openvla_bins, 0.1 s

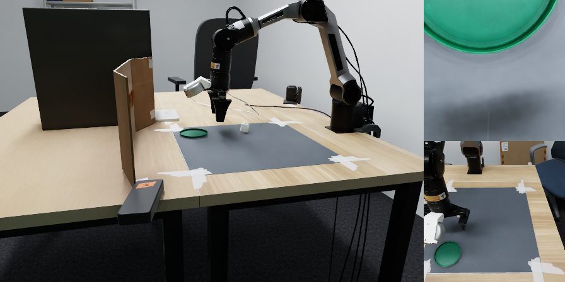R 17 -85 1015, -5 95 31, -12 -31 94, 99. Camera 300, 0 -95 -31

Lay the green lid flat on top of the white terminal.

123 129 127 128 127 131 254
